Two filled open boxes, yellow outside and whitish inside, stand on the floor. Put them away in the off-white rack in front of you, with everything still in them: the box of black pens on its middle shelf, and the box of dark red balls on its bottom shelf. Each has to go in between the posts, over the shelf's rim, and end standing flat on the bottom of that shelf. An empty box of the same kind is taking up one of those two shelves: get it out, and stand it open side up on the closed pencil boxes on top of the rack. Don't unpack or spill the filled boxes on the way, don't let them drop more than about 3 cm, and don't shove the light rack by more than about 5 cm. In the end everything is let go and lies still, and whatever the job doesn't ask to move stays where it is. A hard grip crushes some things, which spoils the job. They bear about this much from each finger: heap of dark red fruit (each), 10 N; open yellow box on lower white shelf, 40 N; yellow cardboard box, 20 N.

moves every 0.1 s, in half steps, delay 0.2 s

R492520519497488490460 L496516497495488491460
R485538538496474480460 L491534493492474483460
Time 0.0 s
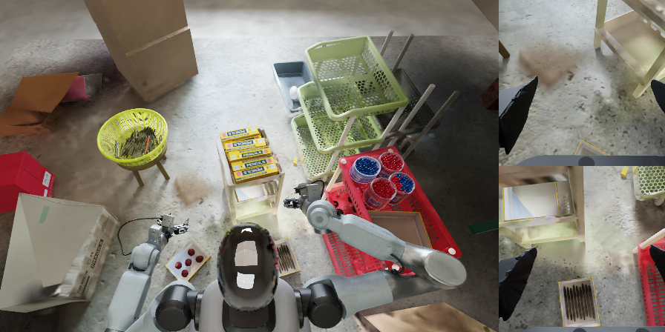C558 R550771382487579559599504515092e635705294 L416813378521559578596502472093e385767228

R484550548493470475460 L491542491489468479460e521520493
R486552548493470475460 L493542491489470479460e510510497
R485548544495470476465 L491542489490472481464
R487546538495472476477e453446560 L491544489489470479475
R488540530495470476490e450440553 L491542491491468479488e518520500
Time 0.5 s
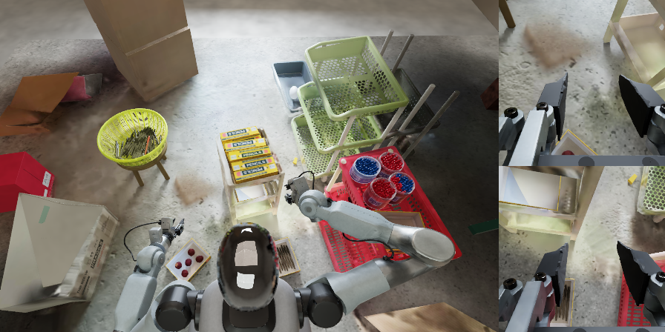C558 R545781393489584554590486541029e629697307 L413823376512563576599484498030e390773227

R495532527499470476500 L491540493491468479500e505508505
R497530521501470476500 L490544487488472481500
R492530513499470478500e456458534 L491542489489470479500
R491526509499470478500e451448528 L489542491489470479500e513518508
R497520510503468475500 L491544491489470479500e496506513
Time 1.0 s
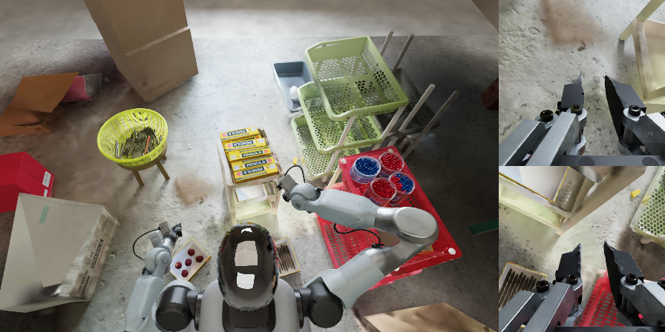C558 R541790398491586549571470564019e619688318 L410833373503569572590467528019e397780227

R495522507503468477500 L487544492490470481500
R492522503502470480500e448454521 L491544489489470479500
R494522501501468478500e438442520 L489542491489468479500e512518513
R499516504505468475500 L489542491490468481500e504514516
R498518500505468477500 L489544491490470481500
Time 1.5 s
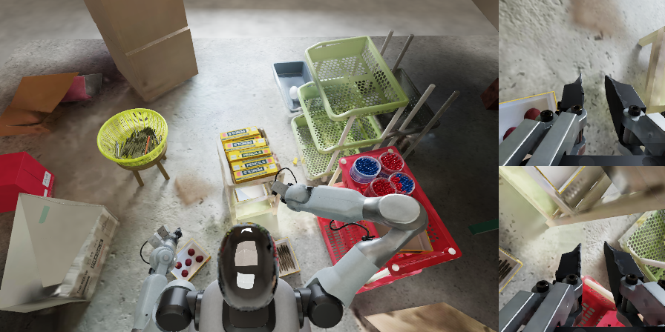C558 R538795400493586550541457580019e607678324 L408844370497575566571455555019e403786230

R494518497503468479500e435450512 L491544491489470479500
R493518493502468480500e419440510 L489544491489470479500
R498512496505466477500 L487542492491468479500
R499514494505468477500 L485542490489468479500
R495518493503468479500e425464509 L485542490490468481500
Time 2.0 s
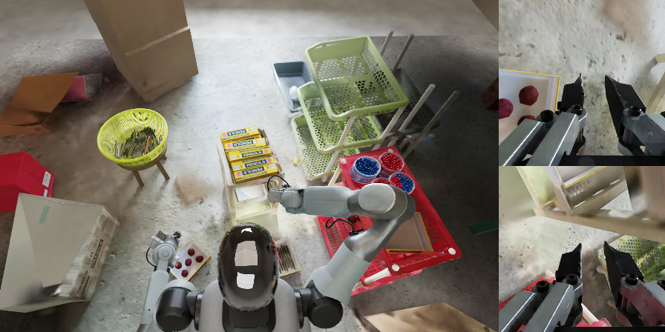C558 R536798400495585553507448585019e591667327 L405855368495582557544450575019e409792234

R493518495503468479500e415464511 L485540492490468481500
R500516496505468475500 L489544489489468479500
R497516494503468477500 L485542492489468479500
R493518495503466477500 L487544490489468479500
R496520497503468477500 L487542492489468479500
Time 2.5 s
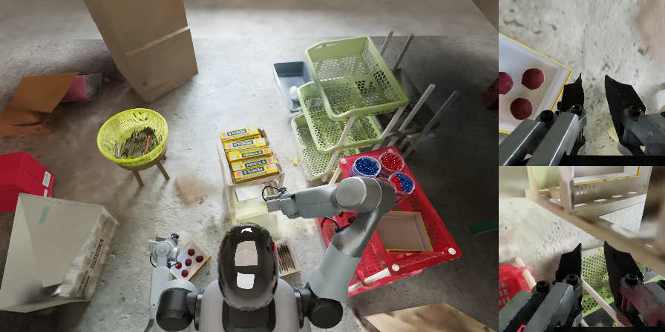C558 R535802399495584555472446580019e576661330 L403866365496588547512453588019e417799239

R493522495503468477500 L489544489489470479500e507512523
R494522497503468477500e480510517 L487544490489470479500e497506523
R494522497503468479500e490514517 L484544486488468481500
R492520499504470481500 L487544490490468481500
R494520501503470477500 L491544491489468479500
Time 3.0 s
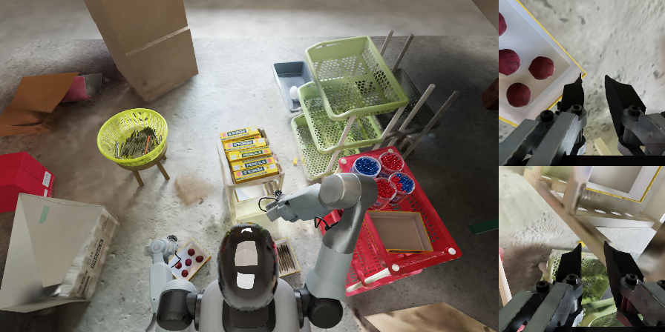C558 R533807399495582557440452564019e567662334 L400876362500592538479463590019e421802245

R492522503505468477500e478516519 L488546487489468479500e487502524
R493522505505468477500e493522521 L487544490489468479500e478498521
R492524503503470479500 L484546486488470481500
R489522505505470477500 L489544489489470479500
R493526507505470475500e474520519 L491544489489468479500
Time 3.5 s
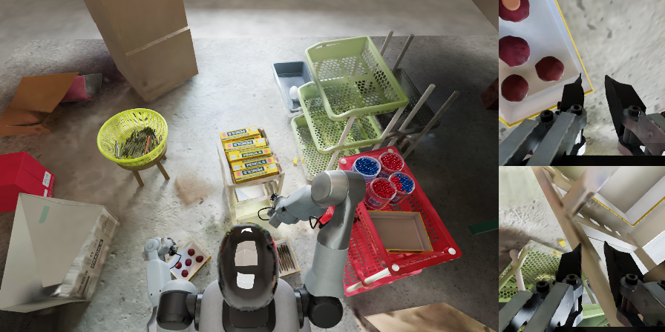C558 R531812400494581559416464541019e561665338 L398887360508595531449477583019e421804252

R491526507505468475500e487524522 L488544487489468479500e485500524
R489526509505470479500 L491544489489468477500e477496523
R489526509505470477500 L484546484487470479500
R499516506502484486500e498516512 L493528491493482489500
R497516508504482485500e508518515 L497512494498494496500
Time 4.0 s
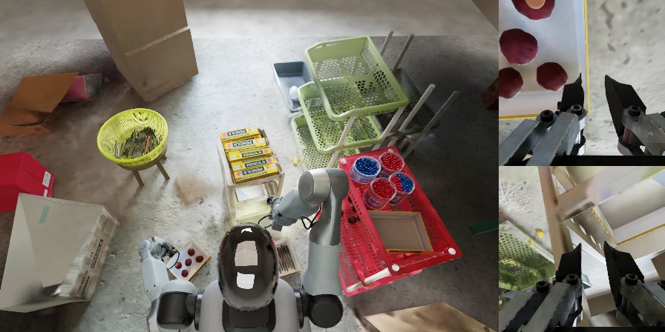C558 R528818401494579561402482513019e553670342 L395897357518595526425496566019e420805258

R491520511506476483500 Le483494496
R489526507503472479500 Le479492495
R495520507504476481500e502522516 L498502496
R497516506504482485500e512520515
R496510502501492494500
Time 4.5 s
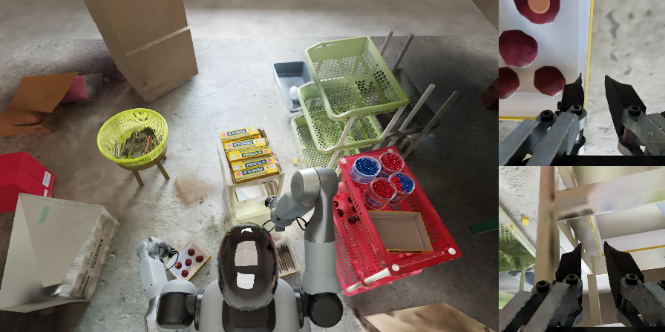C558 R527822404494577563400498492019e549674345 L395899357519595526424498565019e418804259

R494508503501492494500
R495508505501490492500e517514510 Le479492497
R497512504501488492500e526518511 Le479492495
R497512504501490494500
R496512502503490492500
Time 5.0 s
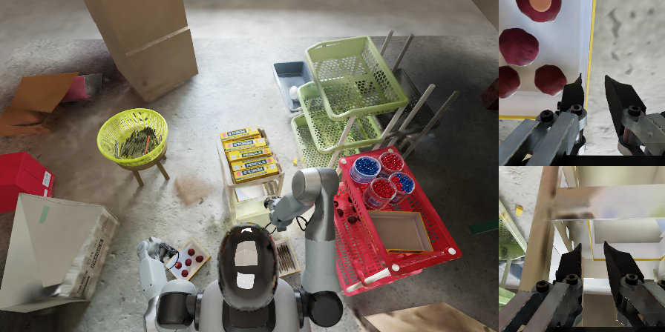C558 R526824405493577564402506482019e551677348 L395899357519595526424498565019e417804258

R498508502501492494500e521514507
R500504500e533512506
hold
R496502499
hold
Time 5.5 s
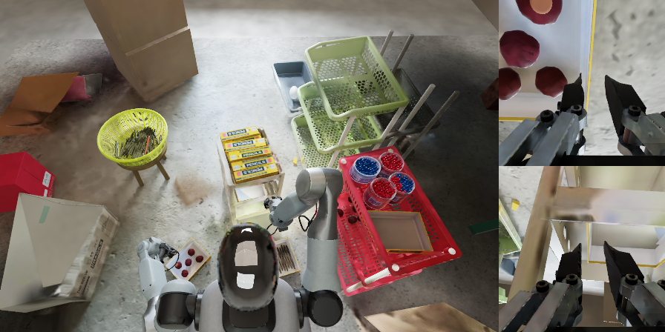C558 R526826405493576564403510477019e554680349 L395899356519595526424498565019e416804258

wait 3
R495514527
R490528552
R492522545
R490522546e536540518
R487530554e547552520
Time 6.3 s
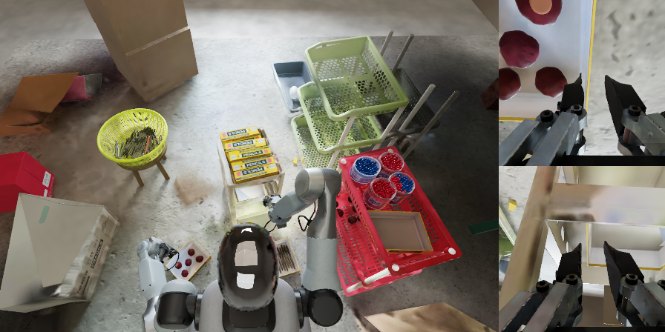C558 R525830412493576564403510478019e555685351 L395899356519595526424498565019e416803258

R494522545
R490522546500500502500
R488530552e522550515
R491520541e536544512
R494520533
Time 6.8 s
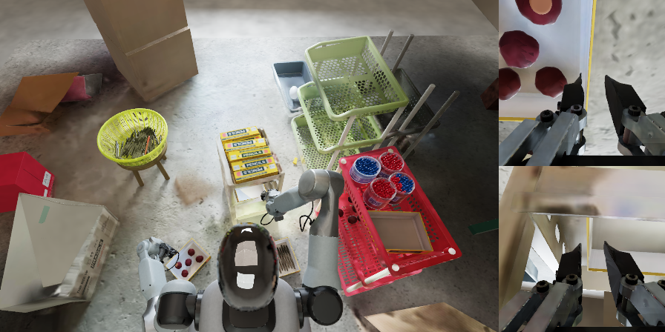C558 R522837423492577563403510476019e561694355 L395899356519595526424498565019e416803258

R492528529
R495522521e523538507
R492520517e529540504
R496524517
R496524515
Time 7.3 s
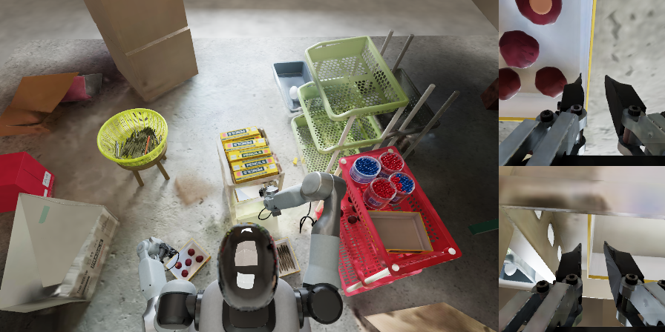C558 R521842429492577564403510477019e565704357 L395899356519595526424498565019e416803258

R497512508
R493510507e524526499
R493512507e530532498
R499514506
R497510506
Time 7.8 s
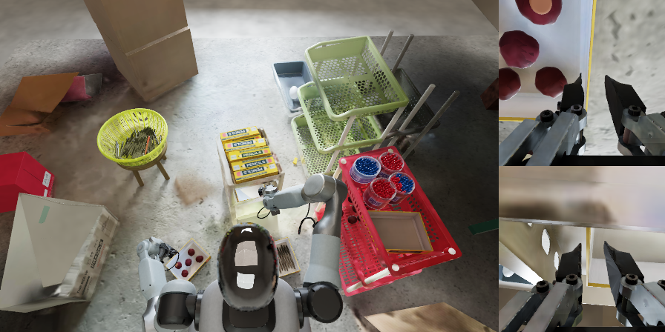C558 R520846432492577564403510477019e569711358 L395899356519595526424498565019e416803258

R497508506
R495510505e516522498
R493510505e520524498
R498508502
R500502502498500500487
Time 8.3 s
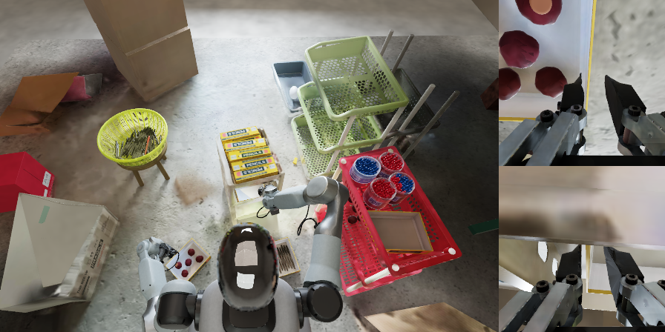C558 R520849433492577564403509477019e571715358 L395899356519595526424498565019e416803258

R500500500498498500487
R500498502500500500491
hold
hold
hold
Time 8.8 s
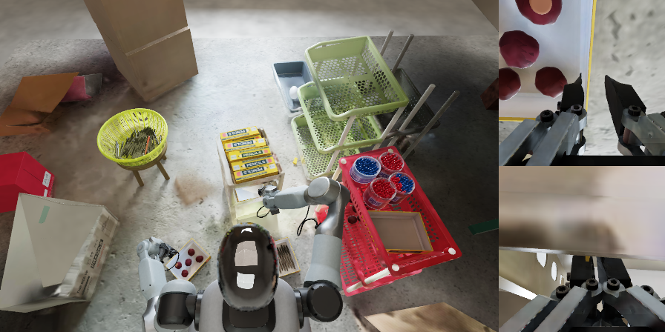C558 R520849433492577563403509476004e572717358 L395899356519595526424498565019e416803258

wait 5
R500500500500500500496
hold
hold
hold
hold
R499480504510500499497
R499458510520500500497
R501448506520500502498
R504450500517500504500
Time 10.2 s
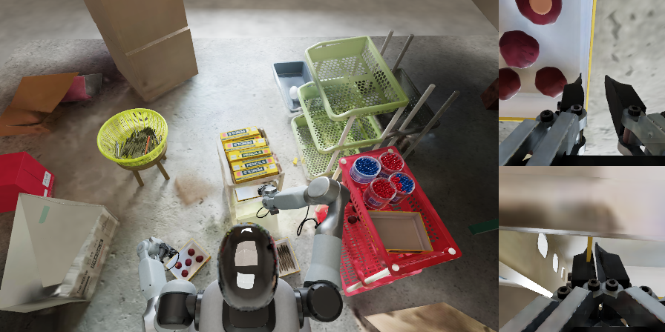C558 R519844435492572569403511477002e573715357 L395899356519595526424498565019e416803258

R501448490513500510500e539484487
R500446482512498515500e552484483
R497444476510498517499
R495442476510496519499
R503462461501498510499
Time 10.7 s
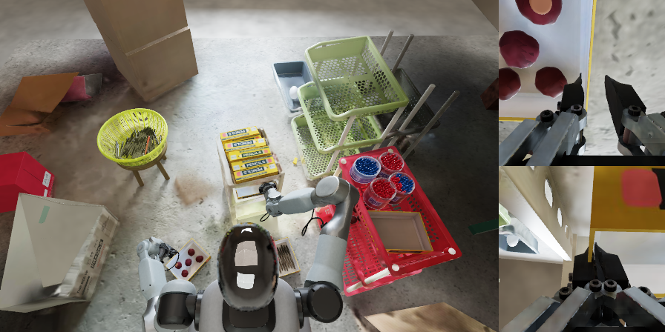C558 R519831433486561578403505478002e580710355 L395899356519595526424498565019e416803258

R519482445494500501499
R522490435492498499499e541478477
R526492434490498499499e547482474
R532498432488496498499
R532498432490492497499
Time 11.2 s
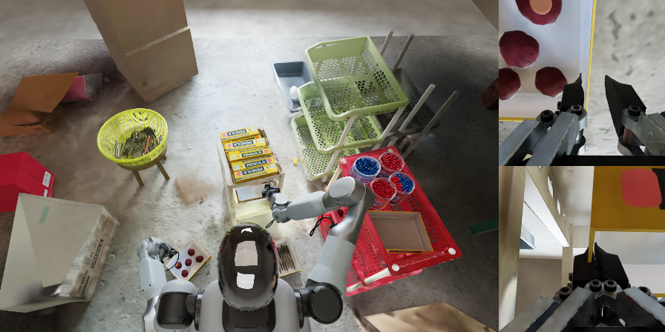C558 R523825421482563576403501477002e589704350 L395899356519595526424498565019e416803258

R526502452492494497499
R528506452492494497499
R534508445490490497499
R541512439488490498499
R541506439490490497499
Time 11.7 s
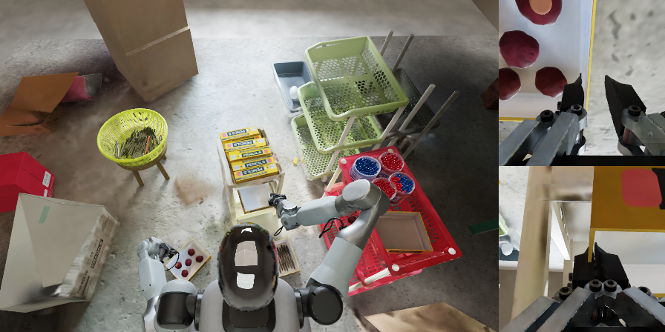C558 R530825408479569569405501469002e598699343 L395899356519595526424498565019e416803258

R540502437492490497499
R538502437492490497499
R538500437492490497499
R542498436492490497499
R539498441494492497499
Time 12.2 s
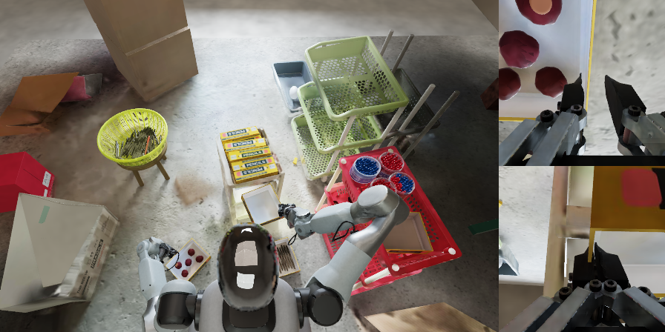C558 R539826393475575561408501460002e607692334 L395899356519595526424498565019e416803258

R527466456494494501499e520450449
R516432468492494503499e517430429
R510402485497494504499
R503394490499496504499
R500434496
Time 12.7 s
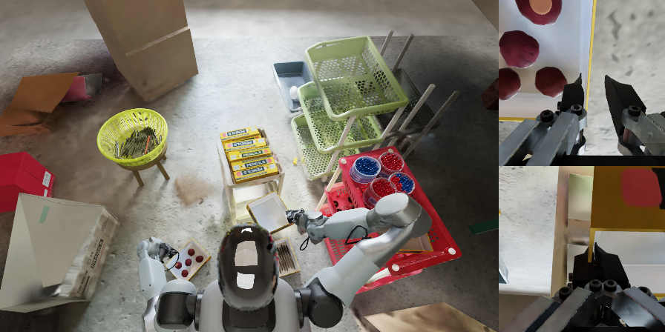C558 R546815383471578555411499454002e612681321 L395899356519595526424498565019e416803258

R498476498
R501502494
R498502496
R498500496
R498500496
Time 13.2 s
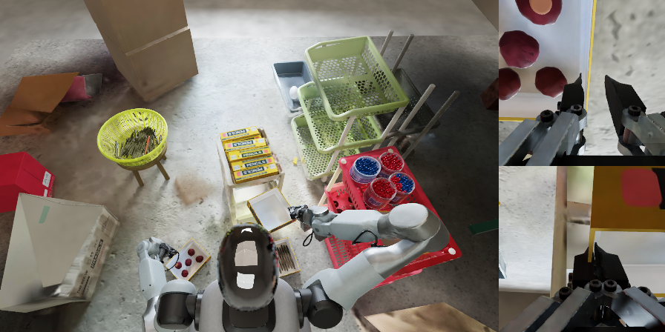C558 R546807383470578555411498454002e614673310 L395899356519595526424498565019e416803258

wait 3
R498458500498498502499
R498416500496498502499
R499390508500500504499
R499392508
R496398517502502502499e477450430
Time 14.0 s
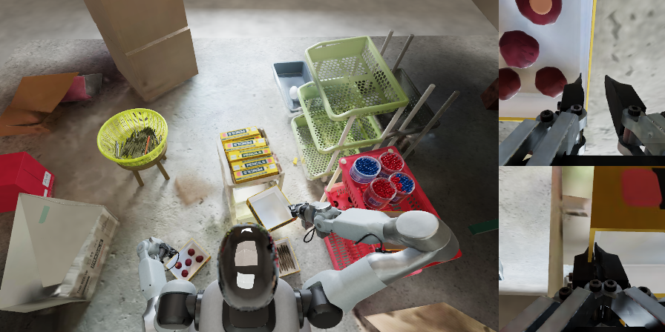C558 R545794382467579552412494453002e614668301 L395899356519595526424498565019e416803258

R493402525504502501499e471454445
R488412546510506501499
R482420563516512500499
R476448569512510499499
R472468570508508497499
